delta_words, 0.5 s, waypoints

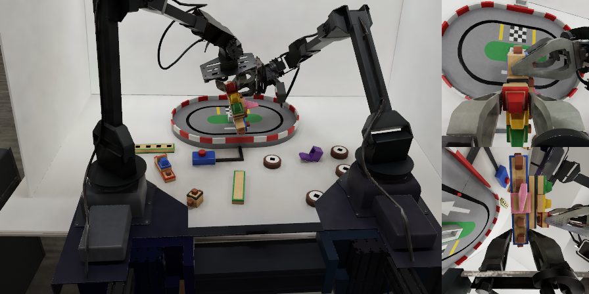R 40 542 1157, -87 30 -39, -7 -86 -50, 31. L 30 509 1097, 9 84 53, 97 -18 14, 31. Camera 713, 0 55 84, 100 0 0

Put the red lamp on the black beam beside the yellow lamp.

R left 1 tipaway 0 close 31 L right 3 up 1 away 2 tipaway 0 close 31
